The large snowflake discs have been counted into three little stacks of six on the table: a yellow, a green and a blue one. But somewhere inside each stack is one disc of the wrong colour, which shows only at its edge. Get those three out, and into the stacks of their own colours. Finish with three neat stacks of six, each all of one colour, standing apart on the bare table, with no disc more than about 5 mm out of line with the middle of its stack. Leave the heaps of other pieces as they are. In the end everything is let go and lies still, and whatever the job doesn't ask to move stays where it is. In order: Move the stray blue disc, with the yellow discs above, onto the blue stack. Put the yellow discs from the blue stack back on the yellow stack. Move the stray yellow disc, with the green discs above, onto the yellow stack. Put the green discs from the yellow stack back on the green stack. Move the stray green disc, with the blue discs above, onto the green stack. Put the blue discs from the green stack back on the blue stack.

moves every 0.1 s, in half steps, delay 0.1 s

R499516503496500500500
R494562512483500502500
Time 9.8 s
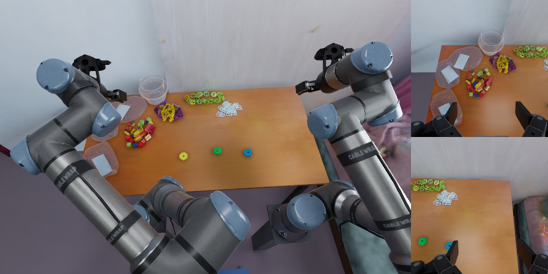C559 R592666394496589546600499510087 L413662383496587548600501506087

R494632521463500507500
R496712524443502514500
R503782514424506526500
R505738506436506524500
R515768484428510535500
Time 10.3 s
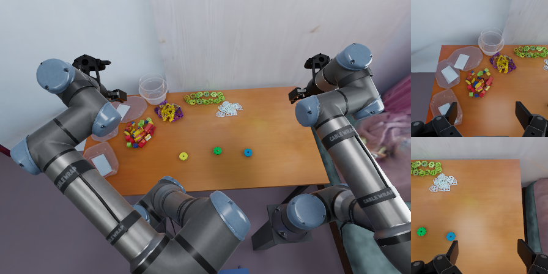C559 R591688397492596526599506508087 L413662383496587548600501506087

R519786457424516546500
R518728458439516539500
R518740436437522548500
R515732417438528556500
R511722404441534562500
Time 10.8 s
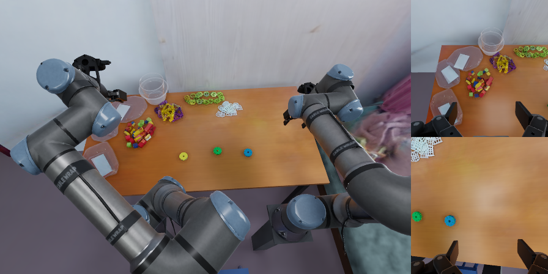C559 R593727392473596492596527495087 L413662383496587548600501506087

R507694403447534561500
R502646421459530549500
R500594445474522533500
R500552467485514520500
R498526483494506510500
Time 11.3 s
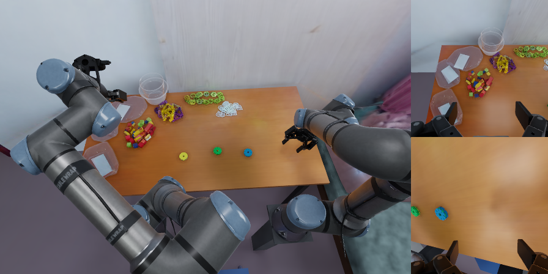C559 R594754380446581476583547472087 L413662383496587548600501506087

R500512491496504506500
R500506496
hold
hold
hold
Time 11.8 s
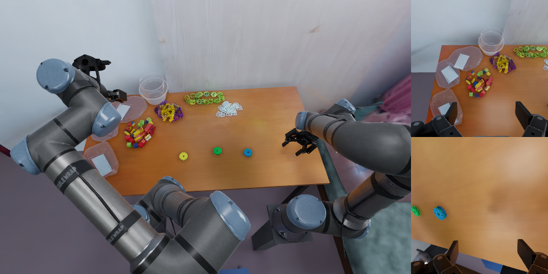C559 R594756379442578475581550469087 L413662383496587548600501506087

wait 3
R497500504501498497500
R489502510499498494500
R476504523495496489500
R457506536494494483500
R438508550490492476500
R415512563490490469500
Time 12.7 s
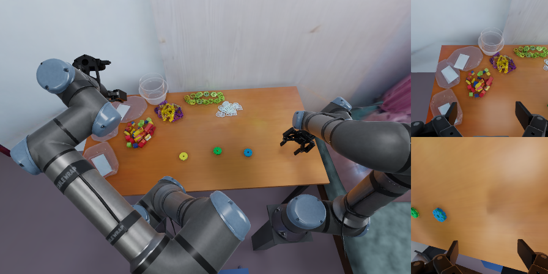C559 R592757380446580473583546469087 L413662383496587548600501506087

R391514573489488463500
R366514581492488460500
R340514582496490455500
R312514580501490453500
R287512574505492451500
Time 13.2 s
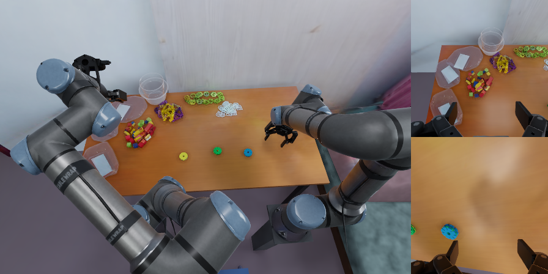C559 R575759391464587466592528472087 L413662383496587548600501506087

R262510564512494452500
R241508548518496454500
R295504530517498465500
R282502514521500470500
R272500497525502473500
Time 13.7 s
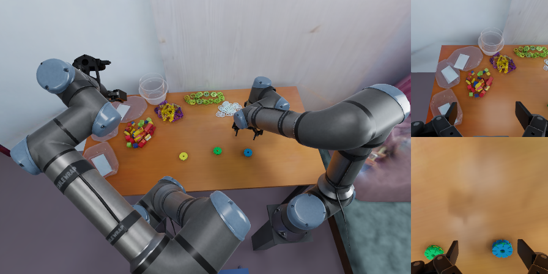C559 R542760400487594470597506476087 L413662383496587548600501506087

R245498479528502475500
R295496477523502482500
R288494461524502486500
R284492444526504490500
R275490429527504491500
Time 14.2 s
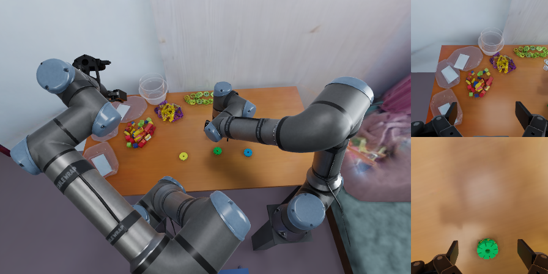C559 R512760398498598480597497475087 L413662383496587548600501506087

R274490414529504495500
R289490409528504498500
R316490409524504499500
R350490419519504502500
R392492437512504503500
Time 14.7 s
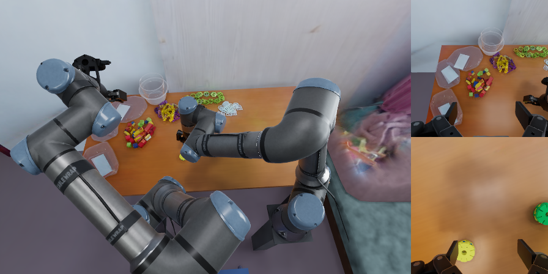C559 R477759386501600495596497473087 L413662383496587548600501506087

R431494458508502503500
R459496475
R479498488
R488498494
R492498497
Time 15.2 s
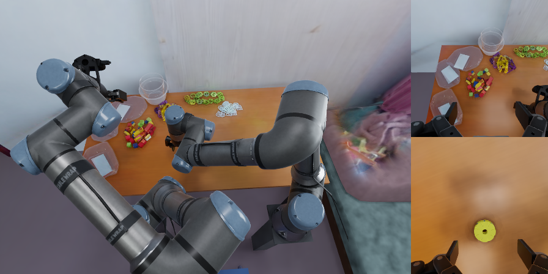C559 R467758379500600499596499472087 L413662383496587548600501506087

R496498500
hold
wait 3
R501522502
R504564503
R504584503
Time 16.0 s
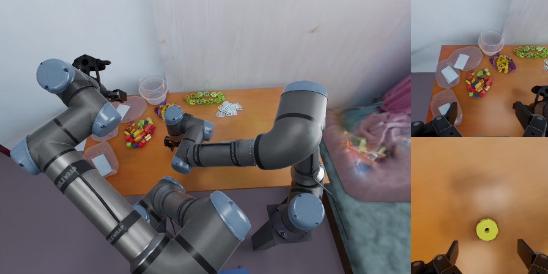C559 R466759379500600500596500472087 L413662383496587548600501506087

R505576502
R505554502
R504532500
R504516500
R504506500
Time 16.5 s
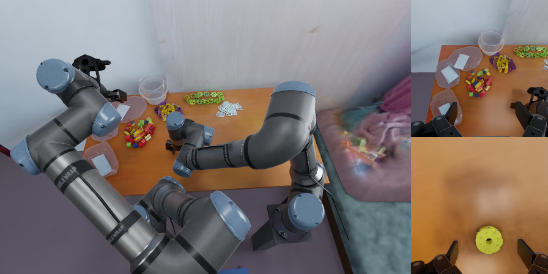C559 R466768380500600500596500472087 L413662383496587548600501506087

hold
R502496499
R500494500
R500494500
R500494500
R498494501
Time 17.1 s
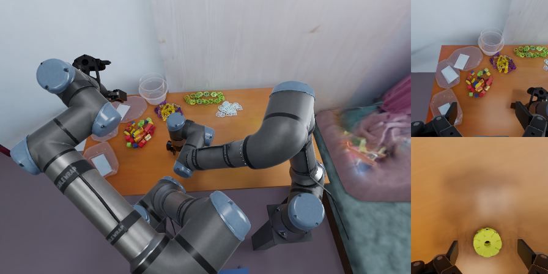C559 R467769380500600500596500472087 L413662383496587548600501506087

R497496499
R497498499
R497498499
hold
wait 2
R500502500500500500464
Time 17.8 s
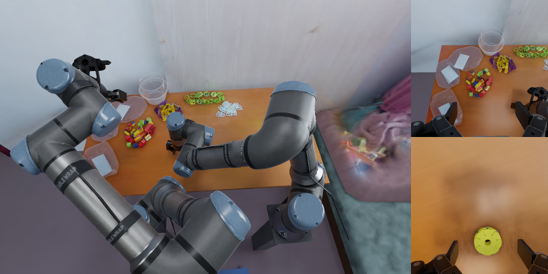C559 R467768380500600500596500472087 L413662383496587548600501506087

R500504500500500500464
R500504500500500500464
R500506500
R500506500500500500477
R502508499500500500492
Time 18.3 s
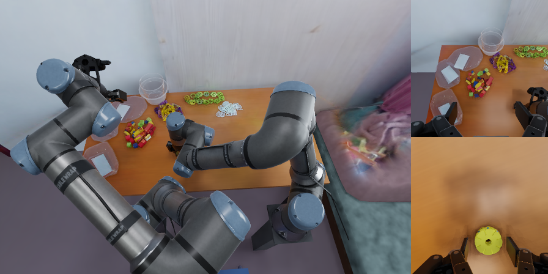C559 R466768380500600500596500472060 L413662383496587548600501506087

R503506501
R503506501
R503506501
R503506501
R503506501
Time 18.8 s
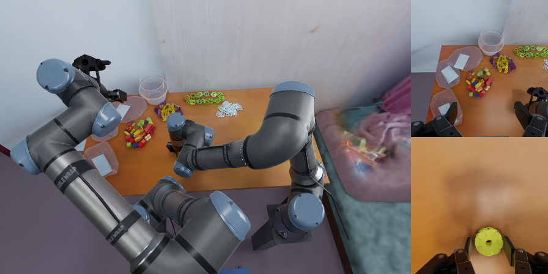C559 R466769380500600500596500472051 L413662383496587548600501506087

R503504501
R502504499
hold
hold
R500502500
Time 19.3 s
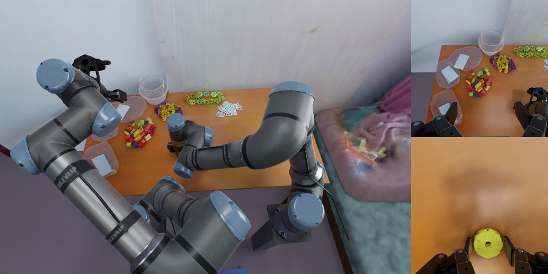C559 R467770380500600500596500472051 L413662383496587548600501506087

hold
hold
hold
R500502500
hold
R500504500
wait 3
R500502500
R500504500
R500504500
R500500500
hold
R500498500
R502496499
hold
R502494499
R501492497
R499490498
R499490498
R499490498
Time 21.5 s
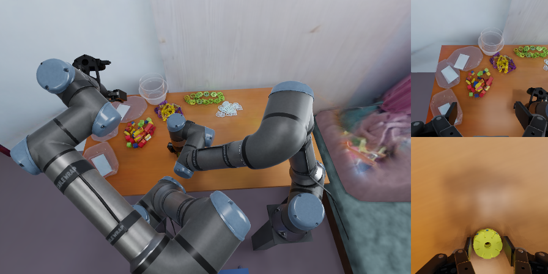C559 R467770380500600500596500472052 L413662383496587548600501506087

R497492499
R497494499
R497494499
R497494499
R497496499
R497496499
hold
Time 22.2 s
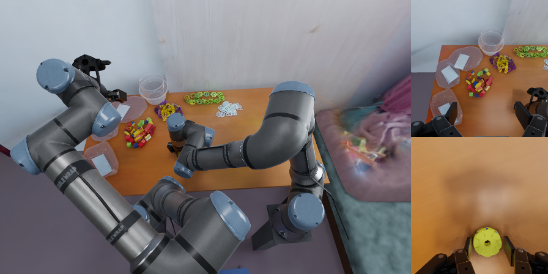C559 R467769379500600500596500472052 L413662383496587548600501506087

hold
hold
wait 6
R500500500500492500488
R500500500500482500488
R500500500500458500488
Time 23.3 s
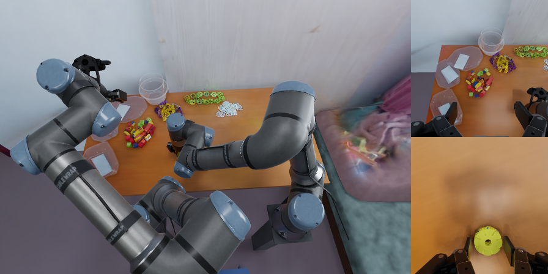C559 R467769379500600500596500473052 L413662383496587548600501506087

R500500500500438500490
R500500500500420500500
R500500500500410500500
R500500500500410500500
R500500500500412500500
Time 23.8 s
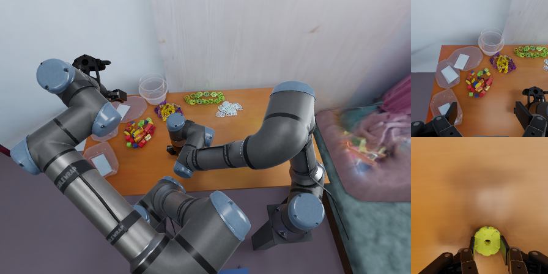C559 R466769379500600500600500505040 L413662383496587548600501506087

R500500500500432500494
R500500500500452500494
R500500500500470500494
R500500500500482500490
R500496500500490500490
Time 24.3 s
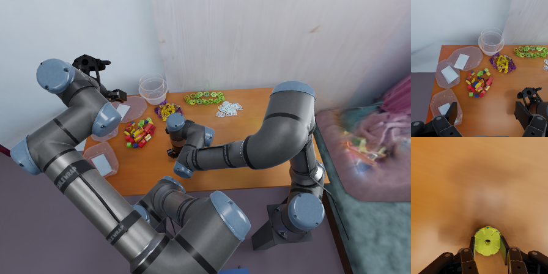C559 R466769379500600500593500537039 L413662383496587548600501506087

R501490502
R501472502
R500452500
R500456500
R500466500
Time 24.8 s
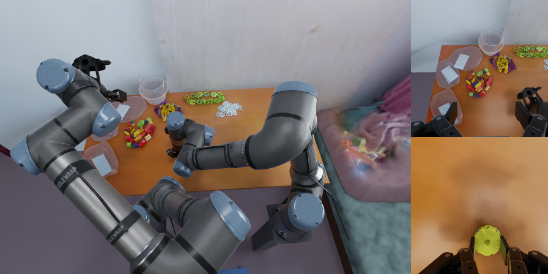C559 R466767379500600500591500540039 L413662383496587548600501506087

R501480502
R500490500
R500496500
hold
hold
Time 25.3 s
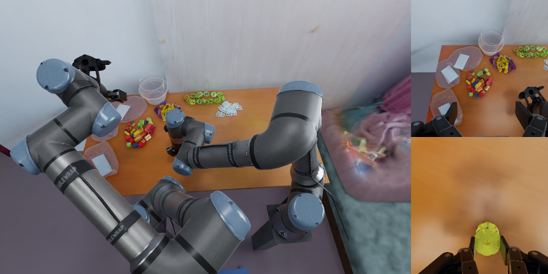C559 R466763379500600500591500540039 L413662383496587548600501506087

hold
hold
hold
hold
hold
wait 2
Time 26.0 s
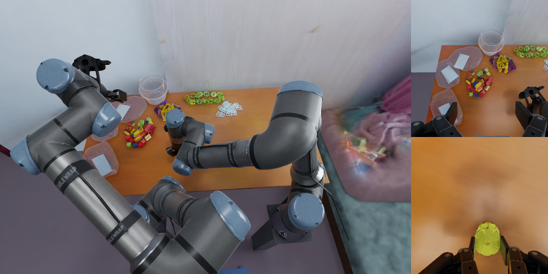C559 R466763379499600500592501540039 L413662383496587548600501506087

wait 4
R522494509
R582488531
R671478555
R764472568
R731476555
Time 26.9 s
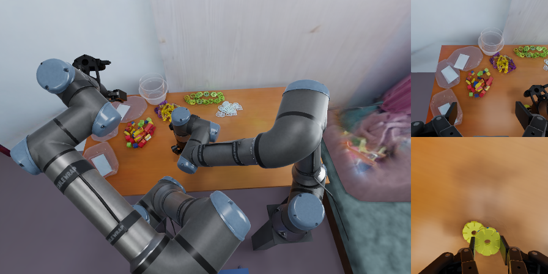C559 R476762382500600500592500540039 L413662383496587548600501506087

R785482542
R713488523
R757494507
R777502486
R725502482
